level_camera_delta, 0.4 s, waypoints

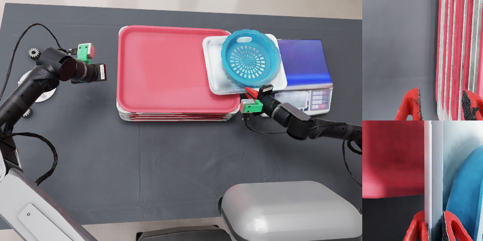R 349 837 361, -43 56 71, -7 -81 59, 8. L -168 828 377, 25 92 31, 96 -27 3, 25. Camera 1010, 12 95 28, 99 -13 0

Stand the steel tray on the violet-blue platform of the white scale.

R657510535500504500492 L500500500500500500499
